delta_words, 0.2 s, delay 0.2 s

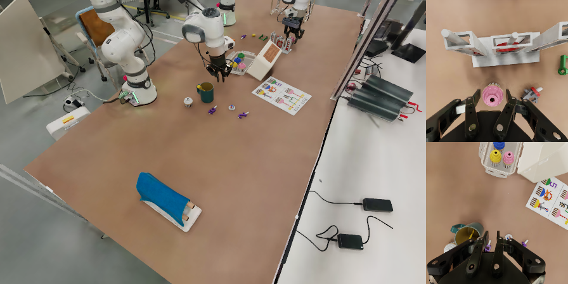R 23 720 939, 13 99 9, 97 -10 -24, 26. L 549 834 1512, 0 100 0, -73 0 69, 66. Camera 858, -2 81 59, 100 3 0

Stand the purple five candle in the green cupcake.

R left 19 down 21 near 49 tipaway 6 cw 11 tipleft 1 open 1 L tipaway 0 close 1
